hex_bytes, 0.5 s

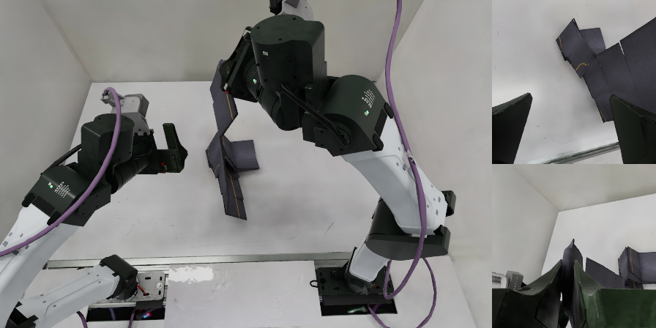R -25 343 391, -39 21 90, 82 53 23, 11. L -177 547 350, 25 51 82, 96 -25 -13, 86. Camera 856, 1 87 50, 100 -1 0

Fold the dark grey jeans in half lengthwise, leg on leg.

7F57FF8147FB7FD7F2FFF80080080080080080001E
